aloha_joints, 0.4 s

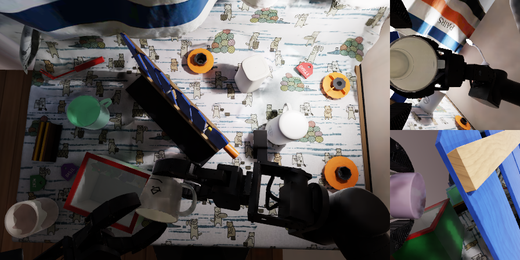R joints 30 -23 20 -114 -117 49 -23, 133 93 206, 10 95 -28, -48 -20 -86, 72. L joints 60 53 -15 -114 -62 -29 42, 80 97 232, 58 -82 -4, -49 -31 -82, 105. Camera 157 24 691, 15 2 -99, 2 -100 -1
[1.055, 0.930, -0.268, -1.981, -1.082, -0.505, 0.734, 1.00, 0.516, -0.396, 0.348, -1.993, -2.048, 0.864, -0.408, 0.68]

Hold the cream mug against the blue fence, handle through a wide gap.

[1.032, 0.912, -0.280, -1.990, -1.073, -0.500, 0.707, 1.00, 0.516, -0.396, 0.348, -1.993, -2.048, 0.864, -0.408, 0.29]
